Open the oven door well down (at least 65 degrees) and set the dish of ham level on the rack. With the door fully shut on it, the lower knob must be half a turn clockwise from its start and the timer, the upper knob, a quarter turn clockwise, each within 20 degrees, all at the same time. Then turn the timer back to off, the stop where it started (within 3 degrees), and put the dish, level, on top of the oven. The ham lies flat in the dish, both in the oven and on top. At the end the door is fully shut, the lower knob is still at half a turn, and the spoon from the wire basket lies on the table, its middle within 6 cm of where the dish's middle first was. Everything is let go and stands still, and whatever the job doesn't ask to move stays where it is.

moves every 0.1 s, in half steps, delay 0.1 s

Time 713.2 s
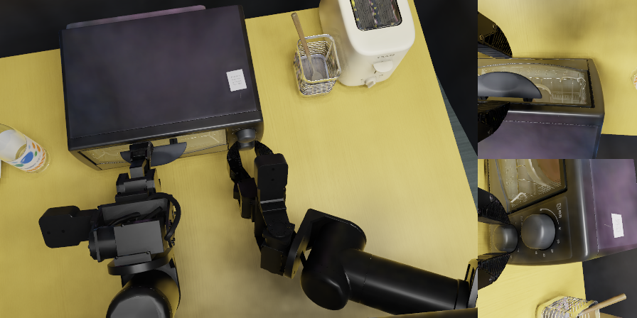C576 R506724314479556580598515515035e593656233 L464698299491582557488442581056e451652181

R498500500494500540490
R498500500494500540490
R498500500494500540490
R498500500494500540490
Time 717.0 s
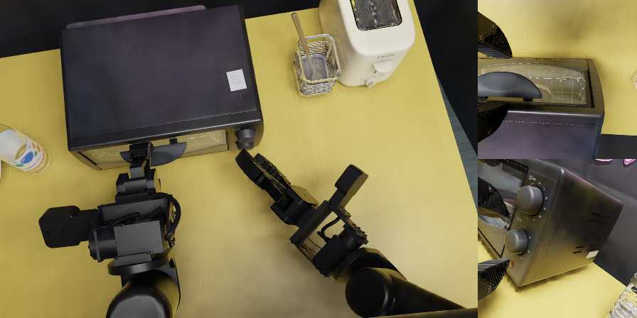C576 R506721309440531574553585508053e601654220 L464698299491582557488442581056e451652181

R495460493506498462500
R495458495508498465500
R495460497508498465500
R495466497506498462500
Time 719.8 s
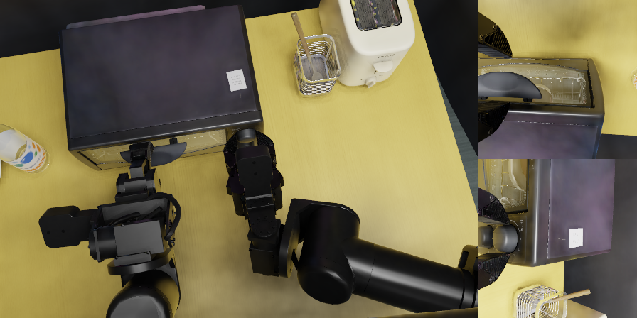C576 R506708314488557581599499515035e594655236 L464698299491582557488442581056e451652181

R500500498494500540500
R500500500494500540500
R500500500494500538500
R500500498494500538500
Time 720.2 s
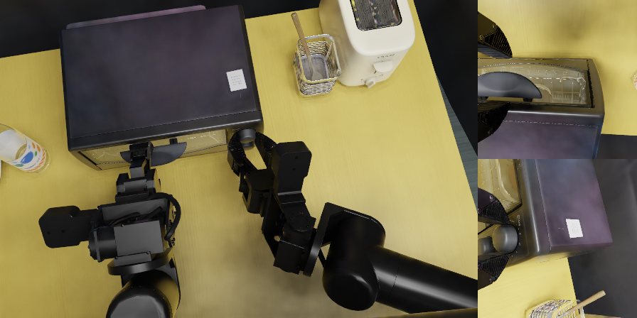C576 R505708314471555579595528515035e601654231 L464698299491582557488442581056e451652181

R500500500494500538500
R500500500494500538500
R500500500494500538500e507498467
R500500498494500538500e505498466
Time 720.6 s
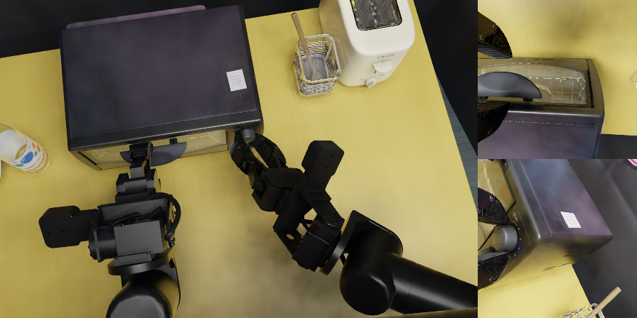C576 R505708314457548576583554513035e605653227 L464698299491582557488442581056e451652181

R500500500494502538500
R500500500494502538500
R500500500494500538500
R500500500494500538500
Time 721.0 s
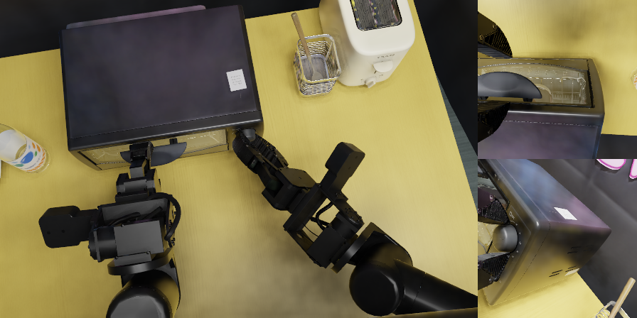C576 R505708314444537574565576510035e606653222 L464698299491582557488442581056e451652181

R500500500494500538500
R500500500494500538500
R500500500494500538500
R500500500494500538500
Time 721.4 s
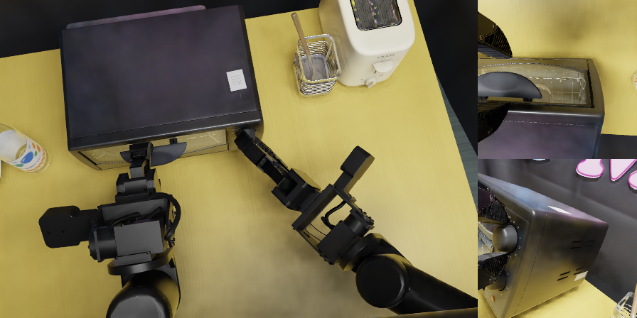C576 R505707314436523573541591507035e605653220 L464698299491582557488442581056e451652181

R500500500494500538500
R500500500494500538500
R500500500494500538500
R500500500496500520500
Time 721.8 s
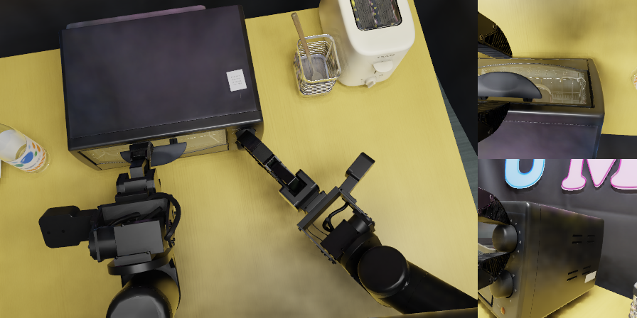C576 R505707314431507572513599502035e602654220 L464698299491582557488442581056e451652181

hold
hold
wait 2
R500502500503500484500
R500502500505500466500
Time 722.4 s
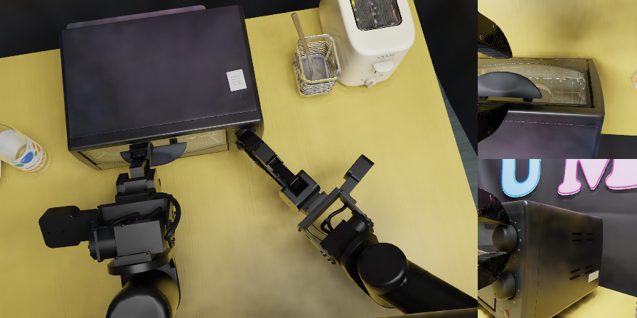C576 R505707314431506572510599502035e601654220 L464698299491582557488442581056e451652181

R500502498505500460500
R500502498504500462500
R500502500506500462500
R500502500506500462500
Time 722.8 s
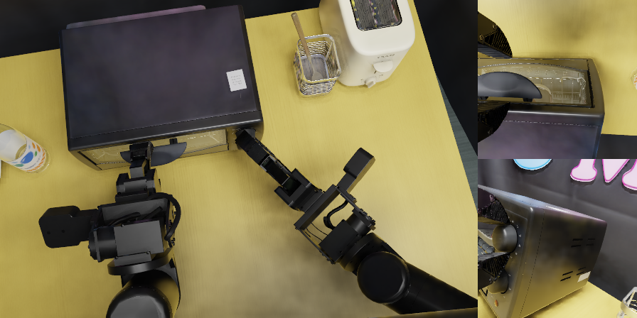C576 R505707314435522573538592506035e605653220 L464698299491582557488442581056e451652181

R500502498506500462500
R500502498505500460500
R500502498505500460500
R500502500506500462500
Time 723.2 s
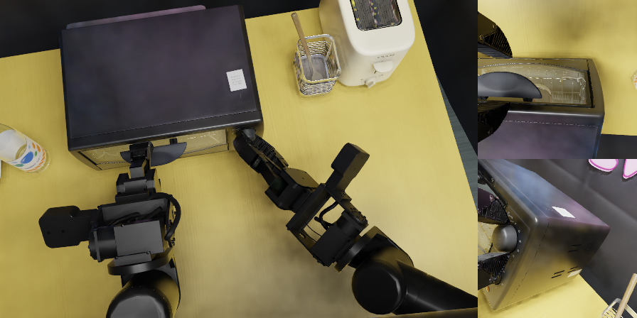C576 R505707314444537574563577510035e606653221 L464698299491582557488442581056e451652181

R500502500506498462500e492502507
R500502500506498460500e490504508
R502502500504500462500
R500502500504500462500
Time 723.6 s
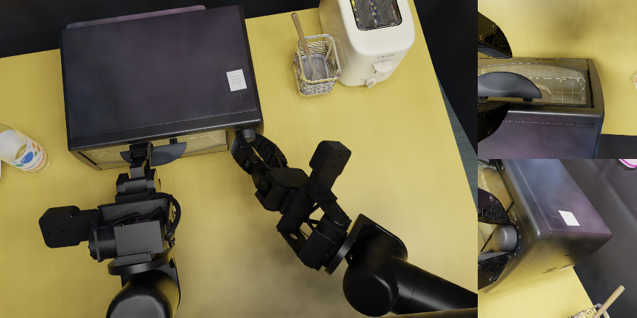C576 R505708314456548576583555513035e604653224 L464698299491582557488442581056e451652181

R500502500506500460500
R502502500506500460500
R502502500506500462500
R502502500506500460500
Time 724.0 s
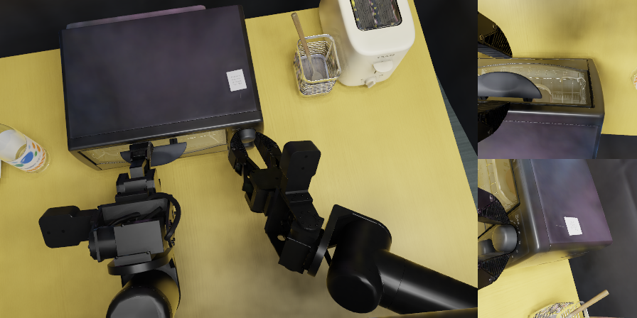C576 R506708314471555579595528515035e600654229 L464698299491582557488442581056e451652181

R502502500506500460500
R502502500505500460500
R502502500505500460500
R502502500507500459500
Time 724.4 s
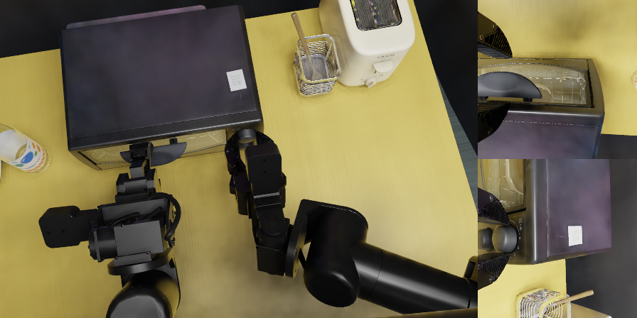C576 R506708314488557581599499515035e594656233 L464698299491582557488442581056e451652181

R502502500505500477519
R500502500501500494519
R500502500500498500515
R498500500500498500506
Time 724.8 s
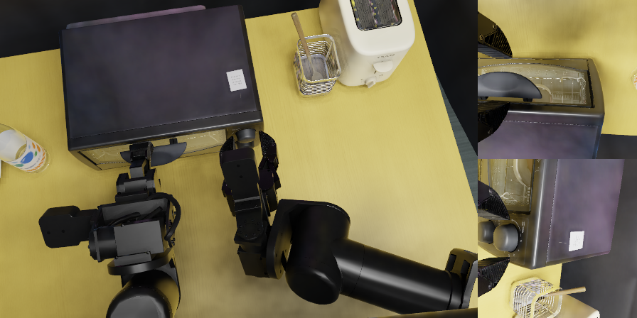C576 R506708314496557582598485515049e589656236 L464698299491582557488442581056e451652181

hold
R496498501
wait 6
R503500478 L498514510
R507500457 L496530518
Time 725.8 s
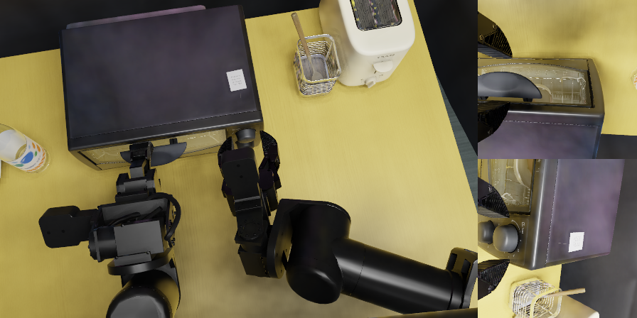C576 R506708313496556582598485515053e591656236 L464698299491582557488442581056e451653181

R521504458499484496467 L496530518
R533502472498470491467 L497522514
R542498485499464487475 L500512500
R535494487501462488491 L501508488e485494495
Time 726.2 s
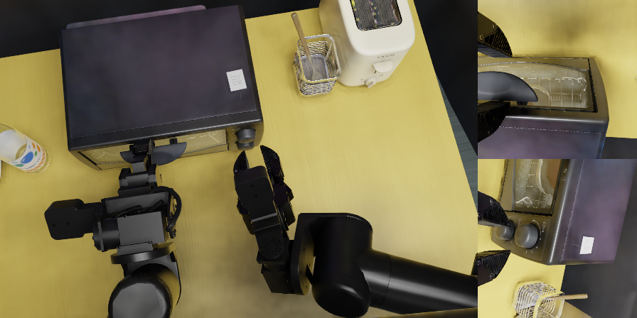C576 R510708306486558580594482530026e600654236 L463703302491581557488442581056e451653183

R524494491500462490500e567468523 L506510464e483488474
R511498494500464490500e552470525 L510518443
R504496501500466490500 L514530427
R502496502501464488500 L514540423494500499500
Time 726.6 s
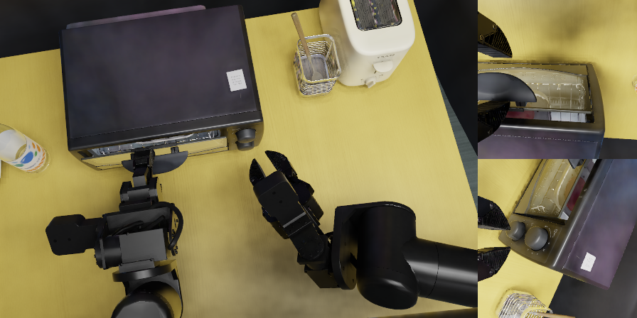C576 R513708303469560573580476555021e614647241 L464704296490580559488440579056e449651178

R500496502501462488500 L507520438492500498500
R498496502500462490500 L501494455494500499500
R499496504502468492500 L470476487
R501498504502474492500 L441476506
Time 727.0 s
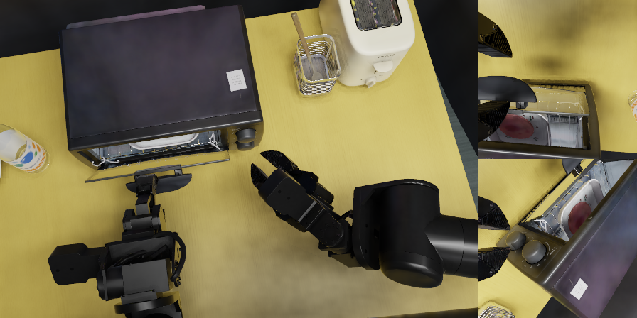C576 R512708302454564562561471574021e620641250 L464706286491582557487443581056e448647171

R502500500502476492500 L425474517
R502498502501486494500 L455484511
R502500502501486494500 L455498517
R496500499499478494500 L446510523
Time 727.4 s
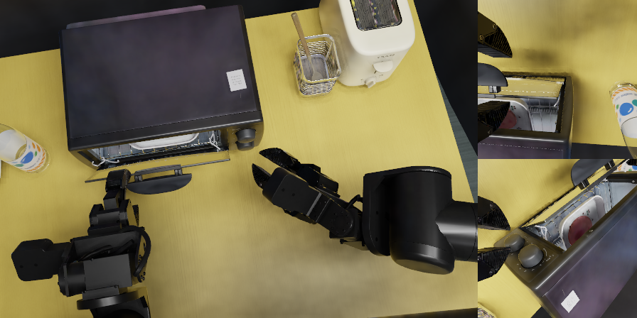C576 R512708302448566555547469582021e623636255 L453703288491582557487443581056e440645171

R503498503502476492500 L431508526
R501498504502472492500 L452522506e492496498
R500500500500466490500e509474524 L470536489e503494486
R499498504500464490500 L490546459506500501481
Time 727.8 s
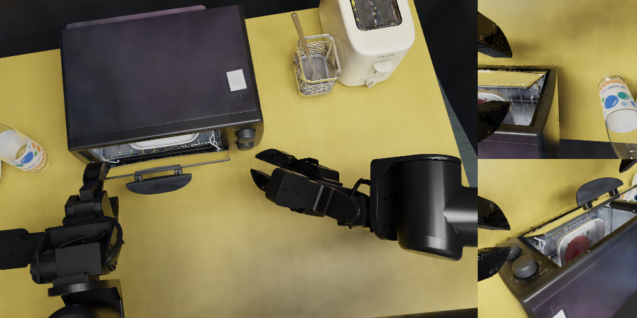C576 R511708301442569543528468590021e624632260 L444706291491581558487442580056e437643171

R501500504500466490500 L500542443518500504481
R503500507502480492500 L507534448508500502485
R504500509503494497500 L507552446506500501493
R503502503 L506556454520500502500
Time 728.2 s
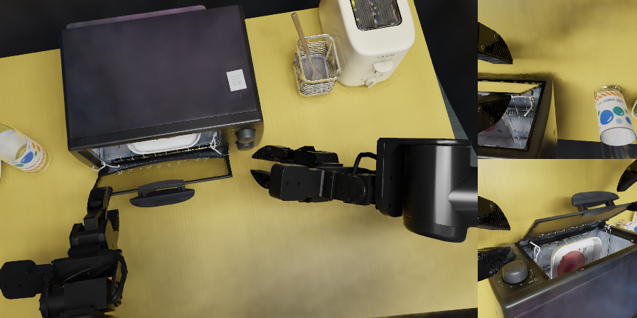C576 R510708301438572531508467594021e625628265 L443711285489574567489433573039e439639163

R503502503 L508562444512500501500
R475504503500498498500 L509568447508500500500
R444508502498492498500 L506564462514500503500e534504487
R441502500500492500500 L506560464508500502500e530506492
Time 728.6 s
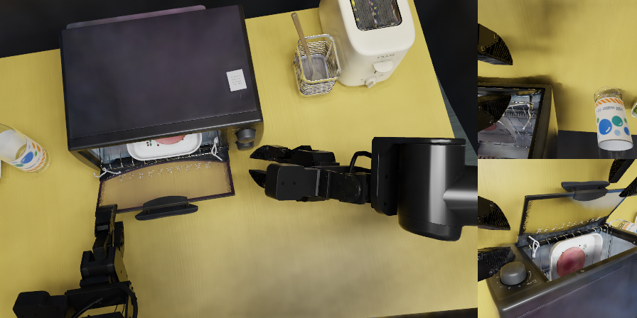C576 R507709301439573530506467594021e622629266 L444720279488563577491422562037e443637157

R446504505500494498500 L504546472504498501500
R436506501501492496500 L502536482508498502500
R442500502500492498500 L503530486
R444504502500492498500 L503522488
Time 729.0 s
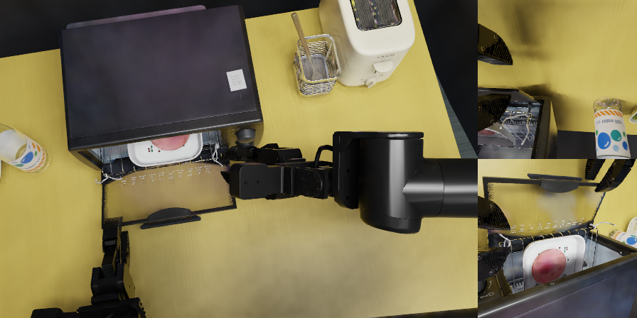C576 R495709300438574526500467594021e611633270 L444728275487557581491418556037e447638157

R438508503500490498500e440520512 L502514492
R443502500500492498500e449516507 L501512494
R448504503500494498500 L503508495
R444504502500494498500 L503506497
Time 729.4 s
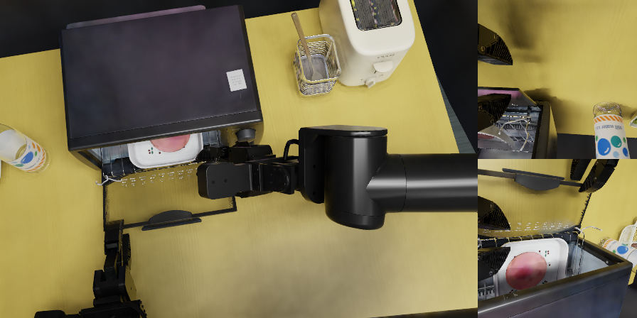C576 R484711300438575522494467594021e601636273 L444730274487557581491418556037e448639157

R445502500500494498500 L503506497
R469502502 L503506497
R477502503500496500500 L503504497
R475504503 L503504497
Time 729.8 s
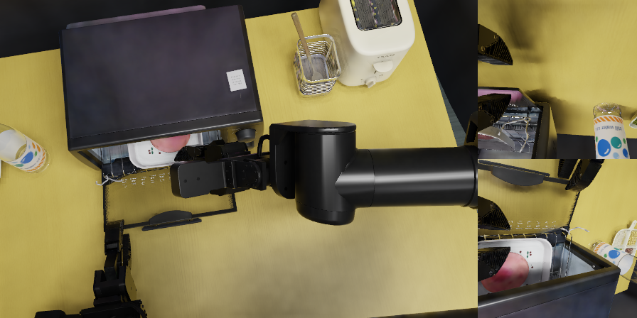C576 R475711300438576519490468594021e593637275 L445730274486557581491418557037e448639157

R471502502500496500500 L503502497
R478502499 L501502496
R483502502502498498500
R484502501
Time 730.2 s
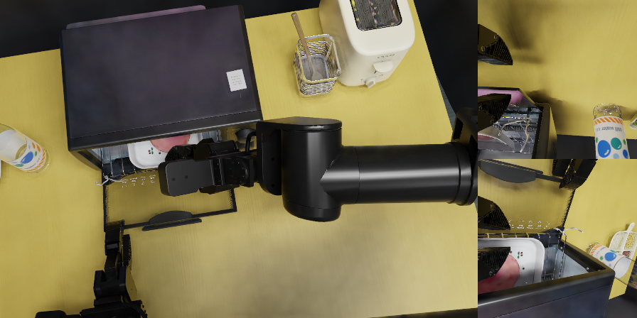C576 R471712301438576518488468594021e588637276 L445730274486557581491418557037e448639157

R484502501500498500500
R485502501500496500500
R485500501
R490500500
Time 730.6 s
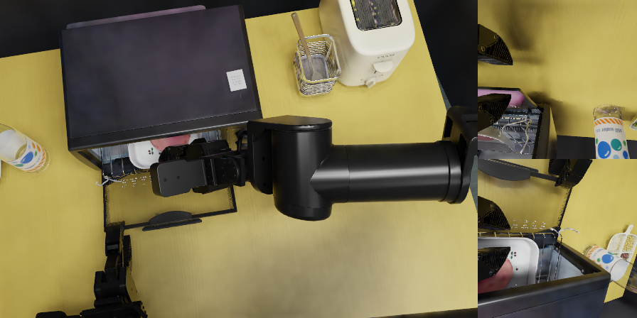C576 R468712301438576517486468594021e586636277 L445730273487558581491418557037e448639157

R496500499
hold
hold
R499516506
R498534510500502500500
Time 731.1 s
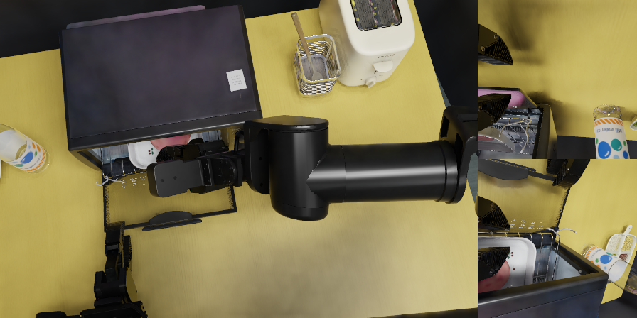C576 R467712301437576517486467593021e585637277 L445730273487558581491418557037e448639157

R501540506
R501534504
R499518504
R500512502
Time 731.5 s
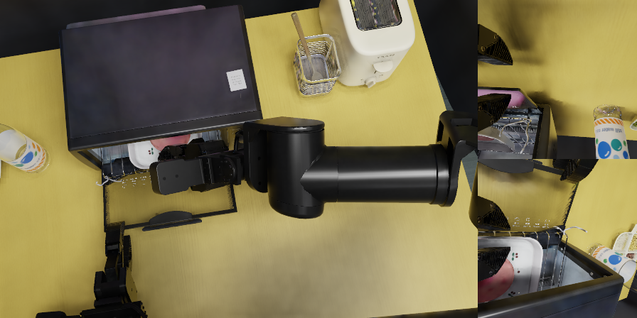C576 R467718303438576518487467594021e583638276 L445730273487558581491418557037e448639157

R498510500
R500508500500500500479
R498504498500500500479
R497502497500500500487
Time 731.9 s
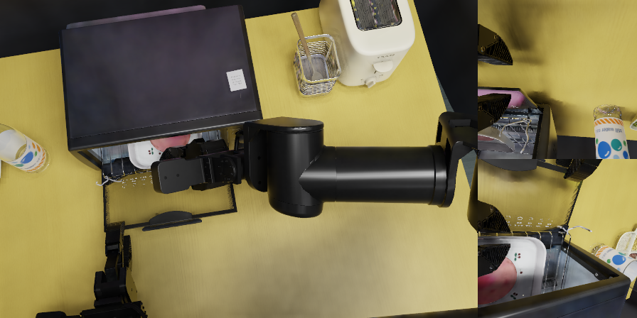C576 R467720303438576518487467594009e583638275 L445730273487558581491418557037e448639157

hold
hold
hold
R499492496
R502482492
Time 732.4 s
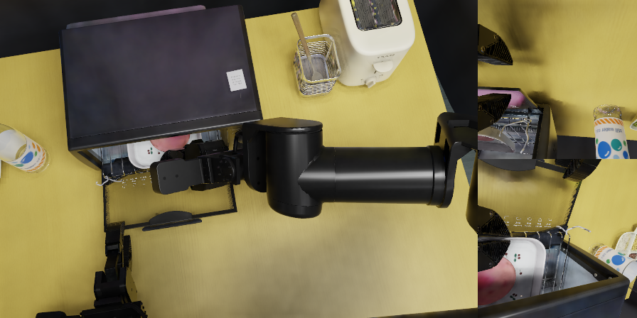C576 R467720303438576518486467594004e582638275 L445730273487558581491418557037e448639157

R500474492
R500472500
R497480503
R499488506
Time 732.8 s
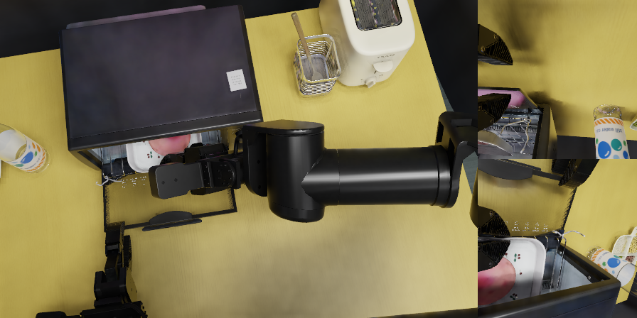C576 R467717300438577517486468594004e583638276 L445730273487558581491418557037e448639157

R499494506
R499494506
R498494508
R498494508
R499496506
hold
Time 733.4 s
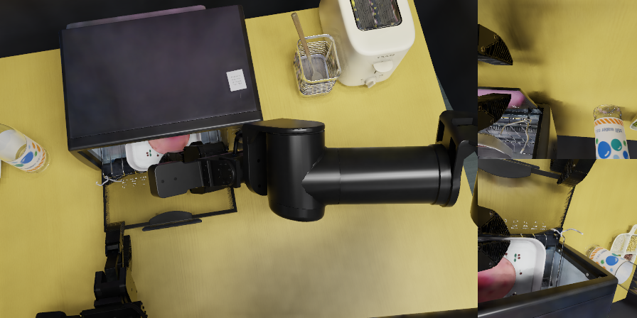C576 R467716301438576517486468594004e584638276 L445730273487558581491418557037e448639157

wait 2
R506498471
R511496441
R510498416
R505500438
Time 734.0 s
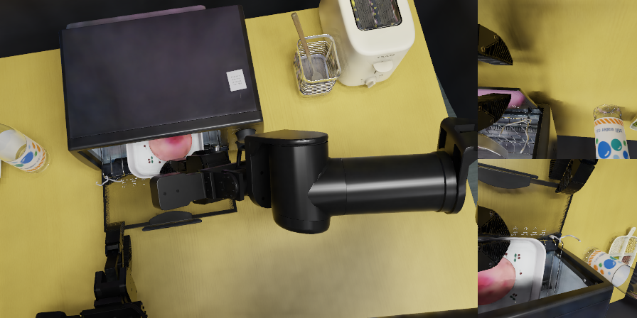C576 R468715295438576519487466593004e586639274 L445730273487558581491418557037e448639157

R507502440
R512500435
R512500415
R507500438
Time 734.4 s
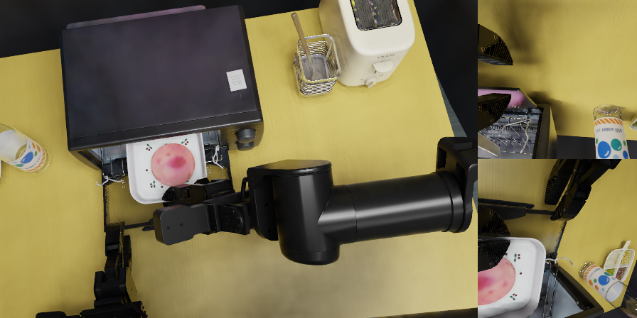C576 R470714283438576519487467593004e588642270 L445730273487558581491418557037e448639157

R509496441498496500496
R514490435
R512488425
R516460444
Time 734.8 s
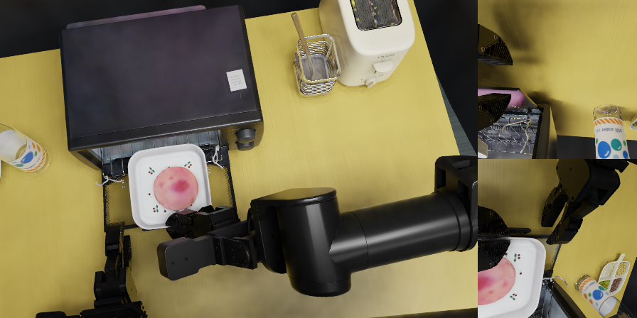C576 R472712271438576518486467593004e590644267 L445730273487558581491418557037e448639157

R523432462
R522402492
R523388507
R519396535
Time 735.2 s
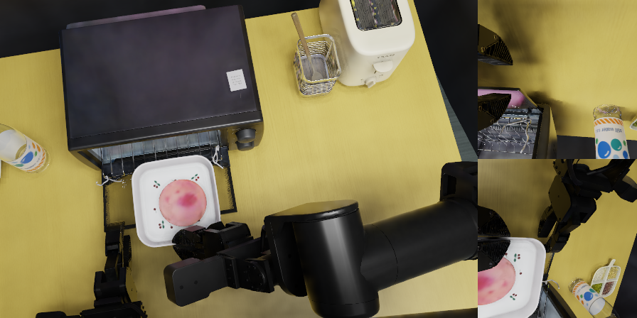C576 R478699265439577517485468594004e592644267 L445730273487558581491418557037e448639157

R515410546
R510448566
R502476574
R504492575
